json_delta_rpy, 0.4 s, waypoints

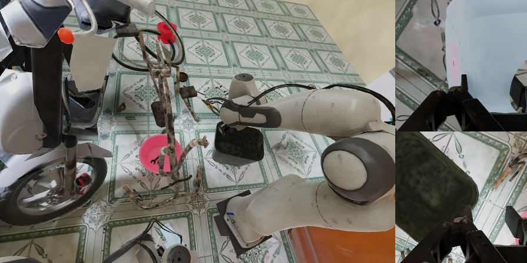R 370 -458 447, -19 -8 -98, -18 98 -5, 45. L -68 -3 273, -13 9 -99, 91 40 -8, 53. Camera 65 -4 1218, 40 -33 -86, -36 -91 19

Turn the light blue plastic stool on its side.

{"right": {"position": {"x": 0.0, "y": -0.1, "z": 0.0}, "rotation": {"roll": -0.2, "pitch": -0.1, "yaw": 0.1}, "grip": 0.51}, "left": {"position": {"x": -68.5, "y": -101.2, "z": -29.3}, "rotation": {"roll": 1.1, "pitch": -20.2, "yaw": 9.1}, "grip": 0.15}}
